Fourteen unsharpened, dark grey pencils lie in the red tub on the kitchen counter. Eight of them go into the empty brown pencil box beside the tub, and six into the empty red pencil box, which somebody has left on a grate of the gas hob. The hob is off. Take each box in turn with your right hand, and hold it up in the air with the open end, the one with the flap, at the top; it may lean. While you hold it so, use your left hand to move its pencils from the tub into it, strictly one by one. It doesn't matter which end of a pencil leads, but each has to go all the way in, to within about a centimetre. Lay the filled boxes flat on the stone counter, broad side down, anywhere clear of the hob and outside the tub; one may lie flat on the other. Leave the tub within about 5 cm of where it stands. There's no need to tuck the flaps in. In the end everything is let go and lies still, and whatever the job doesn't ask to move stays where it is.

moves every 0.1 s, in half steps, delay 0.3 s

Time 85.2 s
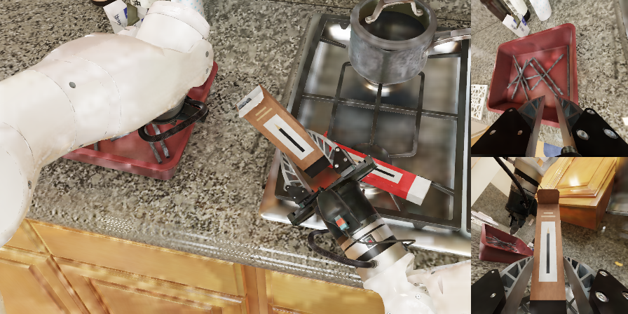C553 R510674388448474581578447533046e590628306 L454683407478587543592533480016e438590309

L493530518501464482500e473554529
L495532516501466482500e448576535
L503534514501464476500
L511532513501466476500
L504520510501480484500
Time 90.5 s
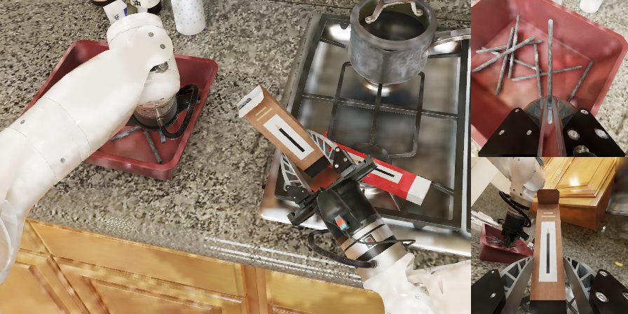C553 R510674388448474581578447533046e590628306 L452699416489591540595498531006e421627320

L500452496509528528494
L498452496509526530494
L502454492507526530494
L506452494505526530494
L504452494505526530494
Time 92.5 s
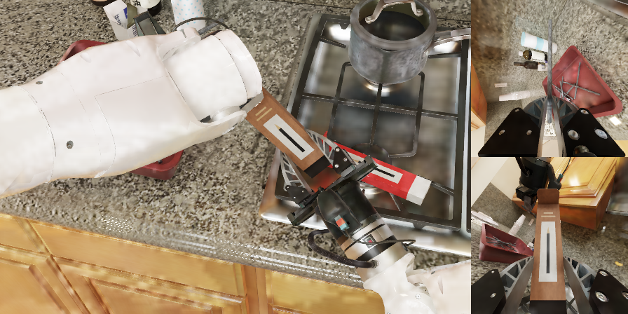C553 R510674388448474581578447533046e590628306 L457652409464559572537580453006e434583301

L513460483491526526494
L511458483491526526494e551460433
L509458484493526528494e557462431
L505454484493526530494
L507458482491526526494
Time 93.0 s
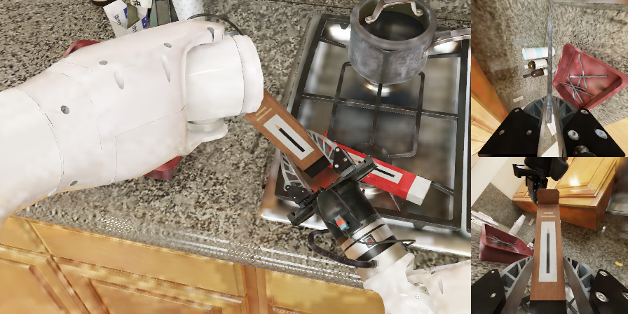C553 R510674388448474581578447533046e590628306 L461641405467556576500581441006e442573289

L513458481493528526494
L515460479493528526494
L517464477493528526494
L517462479495528526494
L517466477495528526494
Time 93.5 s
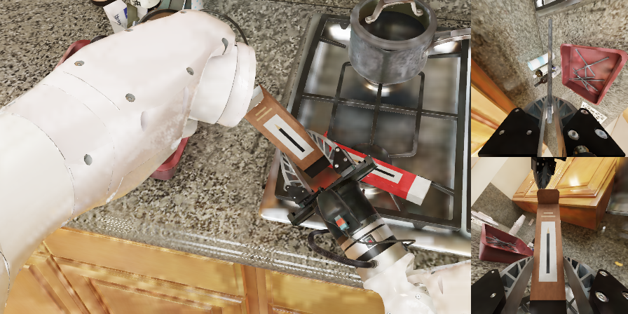C553 R510674388448474581578447533046e590628306 L465630401473553580465572440006e450566275

L519468477493528526494
L523472477495526524494
L527474477497524522494
L521488479497516514494
L517496485498508506494e490498492
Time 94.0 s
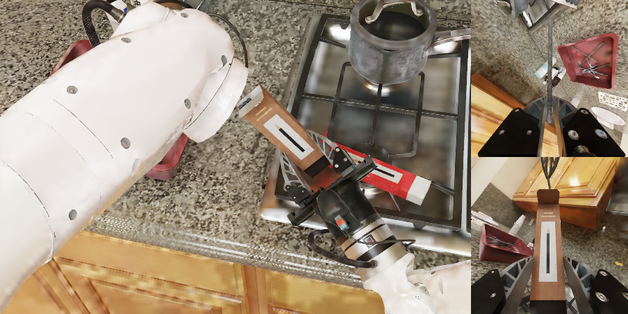C553 R510674388448474581578447533046e590628306 L470622396482552583435557450006e450564265

L513502489498506504494e490500498
L512502493
L504502496
hold
hold
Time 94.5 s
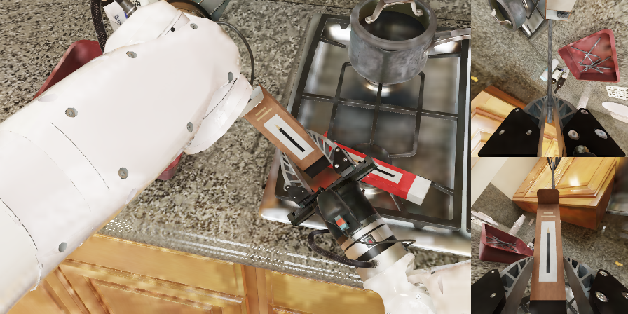C553 R510674388448474581578447533046e590628306 L474619392486552584425550457006e449564261

hold
L504506500
L506510502
L512520501
L518528499
L526542497
L532552494
L534564490
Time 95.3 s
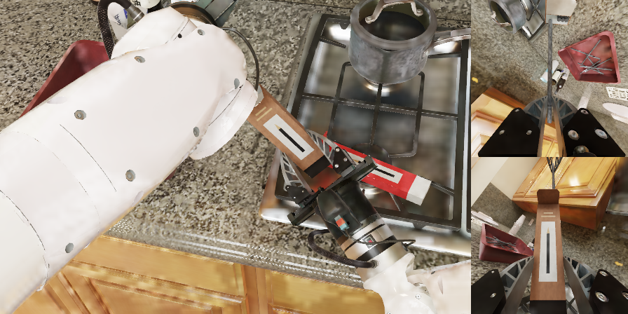C553 R510674388448474581578447533046e590628306 L476621392486552584425550457006e450564262

L533568488
L525556489e505504526
L526548491e503506528
L524542493
L524542493
